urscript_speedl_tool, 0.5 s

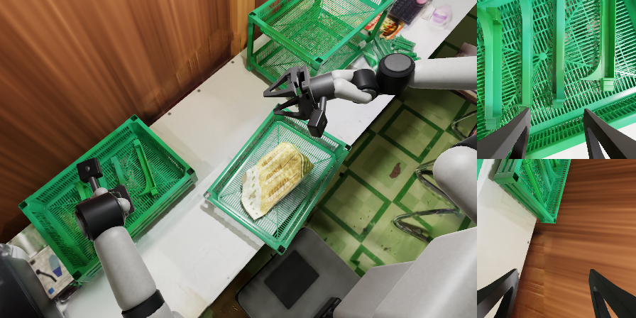R 80 557 386, -90 43 -2, -43 -90 10, 63. L -301 699 192, -19 90 40, 91 1 42, 47. Camera 861, 0 92 40, 100 0 0

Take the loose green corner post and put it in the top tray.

speedl(in_tool([0.000, 0.000, 0.000, 0.00, 0.00, 0.00]), a=5) # right
rq_move(71) # right
speedl(in_tool([0.000, -0.002, 0.002, 0.00, -0.01, 0.00]), a=5) # left
rq_move(120) # left
